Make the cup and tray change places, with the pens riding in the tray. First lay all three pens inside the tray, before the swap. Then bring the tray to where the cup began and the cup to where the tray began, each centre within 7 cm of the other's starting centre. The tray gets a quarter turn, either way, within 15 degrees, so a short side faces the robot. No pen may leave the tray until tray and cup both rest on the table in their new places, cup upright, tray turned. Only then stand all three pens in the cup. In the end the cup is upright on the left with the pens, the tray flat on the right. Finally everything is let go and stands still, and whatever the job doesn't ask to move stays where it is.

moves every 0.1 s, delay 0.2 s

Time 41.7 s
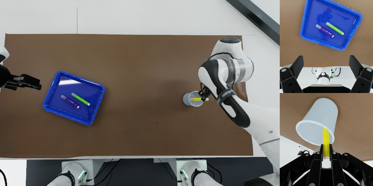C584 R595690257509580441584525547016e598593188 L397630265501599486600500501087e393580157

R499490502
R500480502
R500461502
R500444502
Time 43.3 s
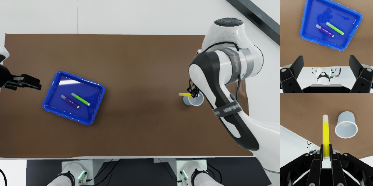C584 R564662261509588454581521555016e591588181 L397630265501599486600500501087e393580157

R419516493529493505490
R420516494530493508490
R421517494530493511490
R422517495529493513490
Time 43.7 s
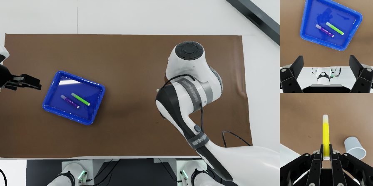C584 R536668262507598480575508566016e585583171 L397630265501599486600500501087e393580157

R421516495528493515490
R420516496526492517490
R419515497524492519490
R418515498522492520490
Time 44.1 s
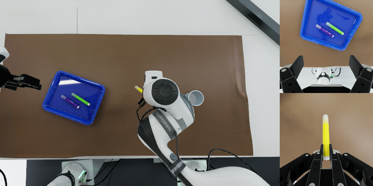C584 R509675262492599510569499573016e582580162 L397630265501599486600500501087e393580157

R416515499519492521490
R411518501517491521490
R407521503515491521490
R403523505512491521490
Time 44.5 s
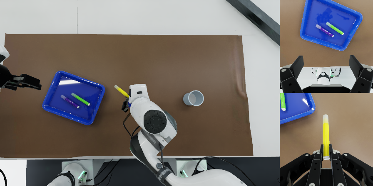C584 R484679261469590530563496578016e579581163 L397630265501599486600500501087e393580157

R404524506509492518490
R404522509507493516490
R408520511505495510490
R412518512504496506490
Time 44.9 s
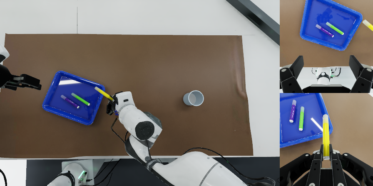C584 R459685260448578536557500582016e572588174 L397630265501599486600500501087e393580157

R423521512504498503490
R433523514504498501490
R449527514503499500490
R461528515503499499490
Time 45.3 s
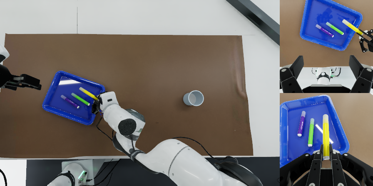C584 R438692260442573536555503584016e559599182 L397630265501599486600500501087e393580157

R473525514503500499490
R480520513503500499490
R484511509503499499490
R486503506503499500490
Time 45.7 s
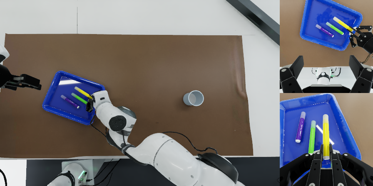C584 R429701263442573536555503584016e551608185 L397630265501599486600500501087e393580157

R488499504503499500490
R489497502503499499490
R490498502503499499490
R490498501503499499490
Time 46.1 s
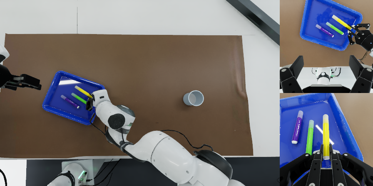C584 R428703264442573536555503584016e549611186 L397630265501599486600500501087e393580157

R491500501
R494501502
R497502502
R500501502
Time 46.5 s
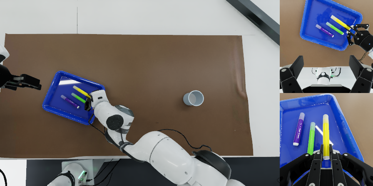C584 R426702264441572537554501584016e548611186 L397630265501599486600500501087e393580157

R501501502
hold
hold
hold
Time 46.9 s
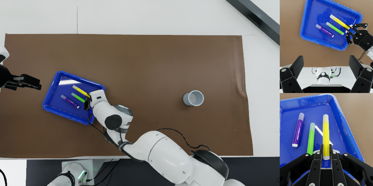C584 R425703265442572537554500584016e547612186 L397630265501599486600500501087e393580157

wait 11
R501506499
R501513499
R501519499
R501522499
R500520500
R499517501
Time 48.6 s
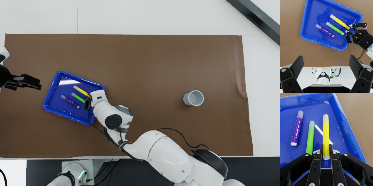C584 R425706264443573537554500584016e547613187 L397630265501599486600500501087e393580157

R497510501
R497505501
R496501501502500502518
R497501501502500502518
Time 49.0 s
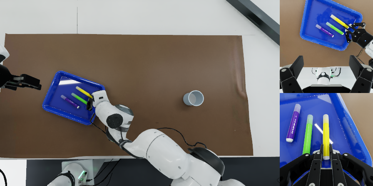C584 R426711264443574536554501584016e546615187 L397630265501599486600500501087e393580157

R497501501502500502518
R497501501502500501510
R498502501
R498501501
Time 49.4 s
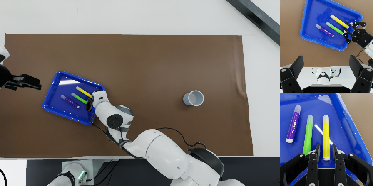C584 R426710264442573537554500584034e546615187 L397630265501599486600500501087e393580157

hold
hold
hold
hold
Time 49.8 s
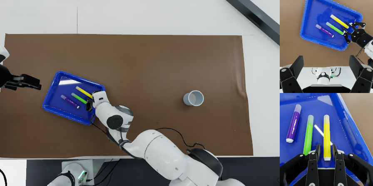C584 R425711264442572538554500584034e545616186 L397630265501599486600500501087e393580157

hold
R505492497
R512484493
R528469486
R545456479
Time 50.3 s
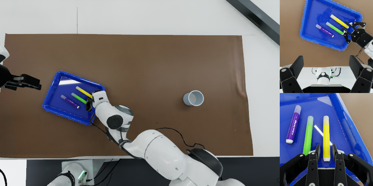C584 R425710264442572538554500584034e545615186 L397630265501599486600500501087e393580157

R570452477497503497500
R590453475495505495500
R605464476492508492500
R612475477490510489500
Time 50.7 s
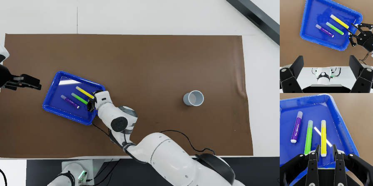C584 R432700264441570539556500583034e551607184 L397630265501599486600500501087e393580157

R614484478488513487500
R612487478487516486500
R609489478486517486500
R607488477485517486500
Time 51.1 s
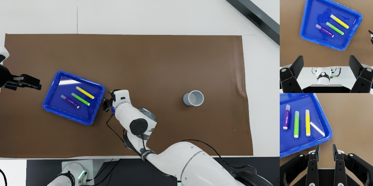C584 R460692264451578540566503575034e568591177 L397630265501599486600500501087e393580157

R606488477484518486500 L497506501500501499500
R605488478483518487500 L494511502499501497500
R604488478482519488505 L487526504498503494494
R603488479482519489505 L480540507498505490494
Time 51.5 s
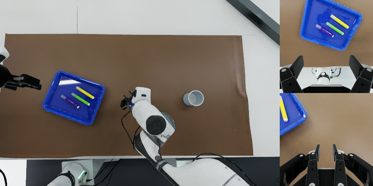C584 R489688264469588536581504559034e579582165 L397630265501599486600500501087e392580158

R601488480482519490506 L471560511497507485487
R599489480482519491500 L465574513497509482492
R596489479482519493500 L461584515498510479485
R593489479482518495500 L460588515499510478492
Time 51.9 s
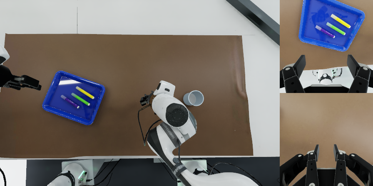C584 R519684265487596526592502539039e585578155 L391640266507598483600492496077e391581160

R589489480483517497500 L461588516500509477485
R586488481485515498500 L461585516502509477493
R582492483487511500500 L464579516503508479487
R578497483489507501500 L467573516504507480494
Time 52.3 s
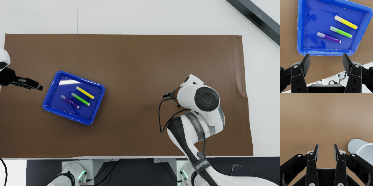C584 R550680264499599512598499518040e589577150 L378666270526594479595471487062e386584169

R570503483491503502500 L472563515505506483490
R563508483493500502500 L475554515505505484500
R551512483495498502500 L479542516506504487493
R543515483496497503500 L482534516505504489500
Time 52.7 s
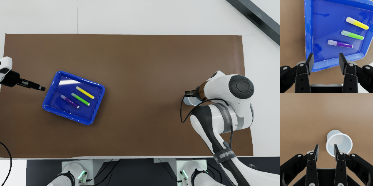C584 R576680264502600504600498506040e593576150 L368688272542588478586454479050e379591180

R533517483496496502500 L486524515505503492500
R526517485497496502500 L490517513504502493500
R518516487498496502500 L494512511504501494500
R514516488499495502500 L495509510503501495500
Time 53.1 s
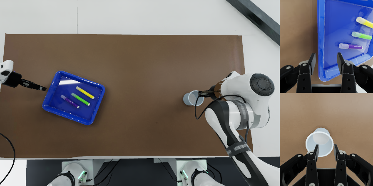C584 R591682263502600501600498504040e594576150 L362699274549585479581447475045e374597186

R507513489499495502500 L497505508503500496500
R502510489499495502500 L498503507503500497500
R498507489498495502500 L499501507502500497500
R496506489498495502500 L499501507502500497500
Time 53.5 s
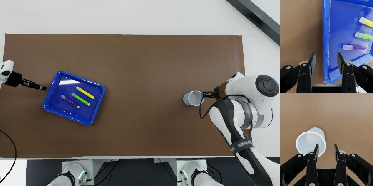C584 R597685263502600501600498504040e595576150 L361701275551584479579445473045e373599188

R496506489498495502500 L499501506502500497500
R496505490499496502500 L499502506502500497500
R495503492499497502500 L499502505502500497500
R495500495 L499502503
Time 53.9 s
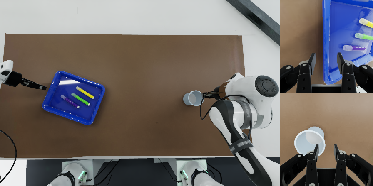C584 R597686262502600500600498506040e595576151 L361701276551584480579445473045e373599188

R496498497
R497497498
R499496498 L502498500
R499497498 L502498499
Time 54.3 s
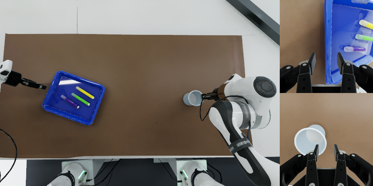C584 R596687261500600499600500509040e595576150 L360702277553583481578444472045e372600189

R500498498 L501498499
R500499499 L500499498
L500499498
L500499498
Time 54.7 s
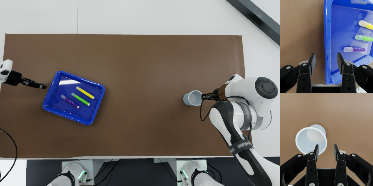C584 R596686260500600500600500509040e595576149 L361702277553583481578444472045e372600189

L500499498
L500499498
L500499498
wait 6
R499511501 L505507497
R499521501 L511514494
R498531502 L516522492
R498538502 L520527492
R498535503 L519526495
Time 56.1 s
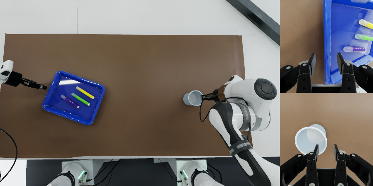C584 R596688260500600500600500509040e595576150 L362703276554582480577443472045e372600189

R498530503 L517522496
R498519504 L511514498
R498510504 L507507500
R498504503 L504503501
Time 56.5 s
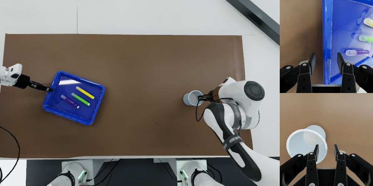C584 R596697260500600500600500509040e595577154 L366710274554582479577442473045e373600190

R498502503 L503502502
R498502503500501500460 L503502502503500501460
R498502503500501500460 L503502502502500501460
R498502502500501500461 L504502501502500501460
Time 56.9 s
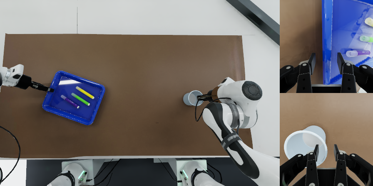C584 R596699260500600500600500509040e595577155 L367711273554582480577443473045e373600190

R498502502500501500476 L503501501501500501473
R499501502500501500491 L501502500501500501484
R499502501500501500492 L501502500500500500484
R499502501500501500492 L501502500500500500484
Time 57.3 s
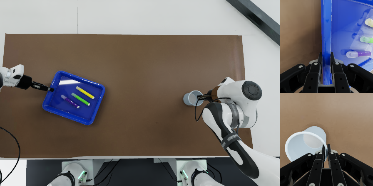C584 R596699260500600500600500509008e595577155 L367711274553583481578444473016e374599189

R499502501500501500492 L501502500
R499502501
R499502501
R499502501
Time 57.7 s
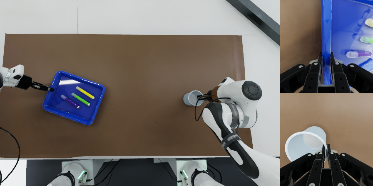C584 R596699260500600500600500508008e595577155 L367711274553583481578444472016e374599189

R499502501
R495491499 L501495500
R491479497500499500493 L501488500
R477469489500496500493 L503485497500497500490
R464459480499492500493 L504482493500495500490
R446462466499486500493 L507482487500490500490
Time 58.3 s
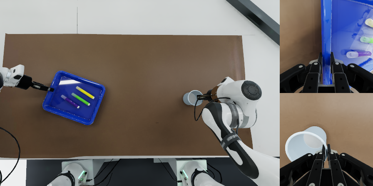C584 R594698261500600500600500508008e595577154 L367711274553583481578444472016e374599188

R434468455500482500493 L509483481499486500490
R426477447501478500493 L512485477499483500490
R424485441501476499493 L514486474498482500490
R426489439500475499493 L515487474498481500490
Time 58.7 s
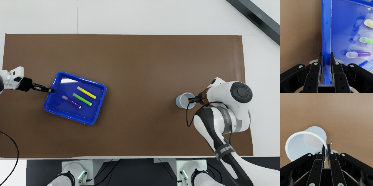C584 R577691256499600499598501520008e593576149 L370710271554583486579444476016e375595185

R428490440500475499493 L517487474498481500490
R430491442500475500493 L518487477499483500490
R430491444501474500493 L518487480499485501490
R431491446501473500493 L518487484499487501490
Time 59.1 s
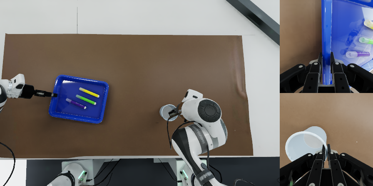C584 R551690241500600499591501542008e591576141 L374709264556583494582444489016e378589176

R431490447501473500493 L518487487498488500490
R431490449501473500493 L516487491498490500490
R430490453501473500493 L514488494499492500490
R430490458501474500493 L509488498499494500490
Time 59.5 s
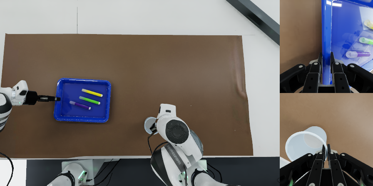C584 R526690225500600499578501563008e589576137 L380709258556583500583444498016e382585169

R430492461500474500493 L506488501499495499490
R435495467499476500493 L503491504499496499490
R440497472499478499493 L502494505499496499490
R454505482499482498493 L501496506499497500490
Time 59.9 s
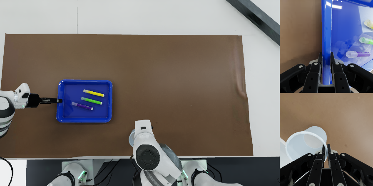C584 R504689210499600501561500579008e587576137 L382709256556583501583444501016e383583166

R466513489500486498493 L501498506
R481521498501490497493 L500500507
R489526503502494498493 L500502507
R497523505502496498493 L500501508
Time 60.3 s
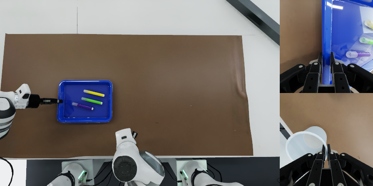C584 R488691201498600498548503588008e582577144 L382710256556583502583444502016e383583166

R500517506503497498493 L500500508
R503508506503498498493 L500499509
R505500506504498498493 L500499509
R506500506504498498493 L500499509
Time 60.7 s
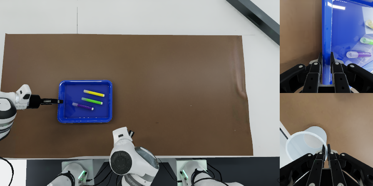C584 R485699201498600496546504589008e578578150 L382711255556583502583444502016e383583166

R506500506504498497493 L500498509
R506500506504498497493 L500498509
R506500506504498497493 L500498509
R506500505503498498493 L500498508
R506500505502499498493 L499499507
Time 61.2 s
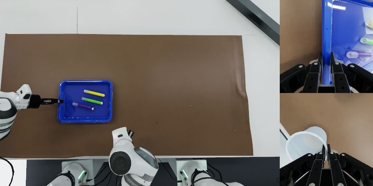C584 R485699201498600497545503589008e578578150 L383711256555583502583445502016e383583166

R506500504 L499499504
R506500503 L498499502
R505500503 L499498500
R505500503 L499498498
